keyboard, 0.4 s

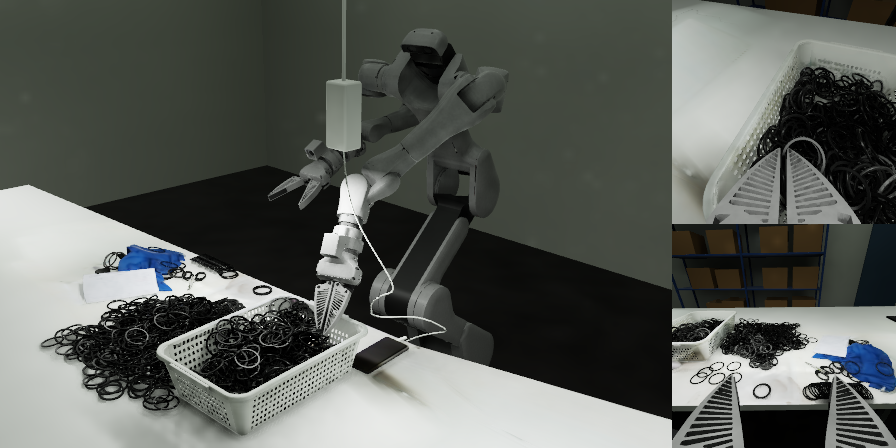R -150 662 2018, -62 38 -69, -74 2 67, 119. L -27 761 1401, -24 77 -59, -93 0 37, 4. Camera 879, 0 34 94, 100 0 0

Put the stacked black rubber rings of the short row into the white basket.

L> w1 z30
